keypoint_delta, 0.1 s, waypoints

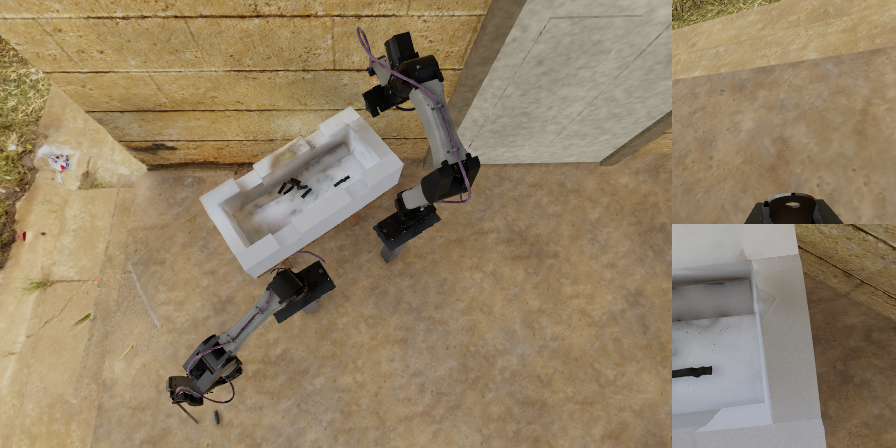R 131 836 654, -22 89 39, 87 -1 50, 87. L -547 1347 -172, -85 30 -43, -29 41 87, 11. Camera 1585, 0 95 32, 100 0 0

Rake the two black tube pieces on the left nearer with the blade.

R499500500497500498506499502 L500489495502492491496501509
